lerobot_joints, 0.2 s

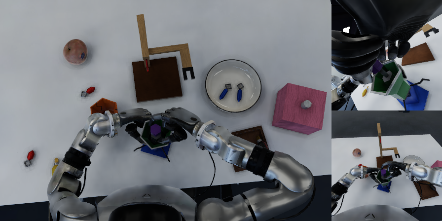R joints -63 -82 80 -41 39 12 0, 218 -18 176, -35 67 -65, -88 -48 -1, 41, tips -14 -71 138, -14 -125 135, 0 -77 86, 15 -79 83, 27 -83 74. L joints -17 27 -29 8 4 -19 -48, 226 -5 91, -63 -60 -50, 68 -73 1, 53, tips -4 65 135, -6 132 132, 6 81 79, 21 84 75, 35 84 71. Camera 69 -38 956, 26 0 -97, -1 -100 0
{"right_j1.pos": -63.3, "right_j2.pos": -82.1, "right_j3.pos": 80.0, "right_j4.pos": -40.6, "right_j5.pos": 39.1, "right_j6.pos": 11.7, "right_j7.pos": -0.3, "right_grip.pos": 46, "right_thumb_x.pos": -14.0, "right_thumb_y.pos": -70.8, "right_thumb_z.pos": 137.8, "right_index_x.pos": -13.9, "right_index_y.pos": -124.5, "right_index_z.pos": 135.3, "right_middle_x.pos": 0.3, "right_middle_y.pos": -76.6, "right_middle_z.pos": 86.0, "right_ring_x.pos": 15.1, "right_ring_y.pos": -79.3, "right_ring_z.pos": 82.6, "right_little_x.pos": 27.1, "right_little_y.pos": -83.1, "right_little_z.pos": 73.8, "left_j1.pos": -16.8, "left_j2.pos": 26.6, "left_j3.pos": -29.3, "left_j4.pos": 7.6, "left_j5.pos": 4.0, "left_j6.pos": -19.3, "left_j7.pos": -47.6, "left_grip.pos": 59, "left_thumb_x.pos": -4.0, "left_thumb_y.pos": 65.2, "left_thumb_z.pos": 135.4, "left_index_x.pos": -6.2, "left_index_y.pos": 132.1, "left_index_z.pos": 132.1, "left_middle_x.pos": 6.2, "left_middle_y.pos": 80.6, "left_middle_z.pos": 79.4, "left_ring_x.pos": 20.6, "left_ring_y.pos": 83.5, "left_ring_z.pos": 75.4, "left_little_x.pos": 35.4, "left_little_y.pos": 83.9, "left_little_z.pos": 70.8}

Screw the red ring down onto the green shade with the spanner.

{"right_j1.pos": -67.0, "right_j2.pos": -71.8, "right_j3.pos": 79.3, "right_j4.pos": -17.0, "right_j5.pos": 30.0, "right_j6.pos": -11.5, "right_j7.pos": 24.8, "right_grip.pos": 51, "right_thumb_x.pos": -13.9, "right_thumb_y.pos": -71.4, "right_thumb_z.pos": 137.7, "right_index_x.pos": -13.7, "right_index_y.pos": -123.8, "right_index_z.pos": 135.3, "right_middle_x.pos": 0.3, "right_middle_y.pos": -76.6, "right_middle_z.pos": 86.0, "right_ring_x.pos": 15.1, "right_ring_y.pos": -79.3, "right_ring_z.pos": 82.6, "right_little_x.pos": 27.1, "right_little_y.pos": -83.1, "right_little_z.pos": 73.8, "left_j1.pos": -16.8, "left_j2.pos": 26.6, "left_j3.pos": -29.3, "left_j4.pos": 7.6, "left_j5.pos": 4.0, "left_j6.pos": -19.3, "left_j7.pos": -47.6, "left_grip.pos": 48, "left_thumb_x.pos": -4.1, "left_thumb_y.pos": 65.1, "left_thumb_z.pos": 135.4, "left_index_x.pos": -6.1, "left_index_y.pos": 131.9, "left_index_z.pos": 132.2, "left_middle_x.pos": 6.1, "left_middle_y.pos": 80.7, "left_middle_z.pos": 79.2, "left_ring_x.pos": 20.6, "left_ring_y.pos": 83.5, "left_ring_z.pos": 75.5, "left_little_x.pos": 35.4, "left_little_y.pos": 83.9, "left_little_z.pos": 70.8}
